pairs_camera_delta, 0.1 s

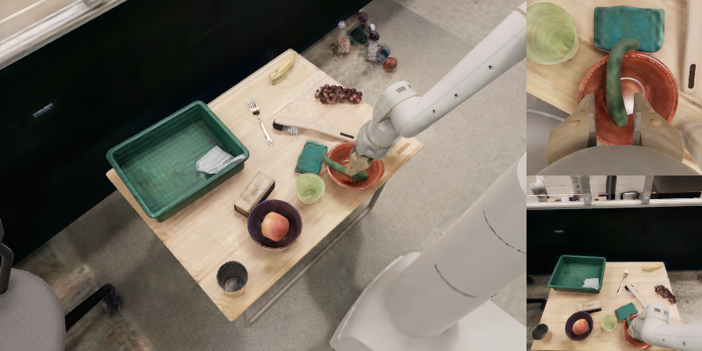R 251 -33 1183, -24 42 87, 32 -82 48, 49. Camera 1088, 0 -51 -86

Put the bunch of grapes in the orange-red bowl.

position x=-4 y=-38 z=-4 rotation rx=+0.1 ry=+0.0 rz=-1.8 grip=-1
